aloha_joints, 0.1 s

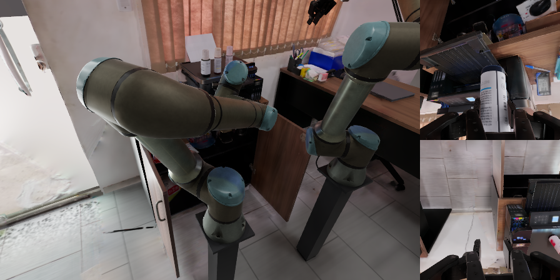R joints 57 -106 78 -83 -76 -33, 455 -366 765, 42 2 -91, -6 100 0, 35. L joints 28 -117 142 -166 -57 -23, 433 84 527, 79 -32 -53, 37 93 0, 37. Camera -416 548 944, 73 -33 -59, -41 -91 0
[0.490, -2.040, 2.479, -2.905, -1.003, -0.405, 0.42, 0.990, -1.851, 1.362, -1.452, -1.323, -0.581, 0.40]

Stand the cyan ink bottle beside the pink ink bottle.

[0.388, -2.087, 2.413, -2.725, -0.897, -0.517, 0.00, 0.990, -1.851, 1.362, -1.452, -1.323, -0.581, 0.40]
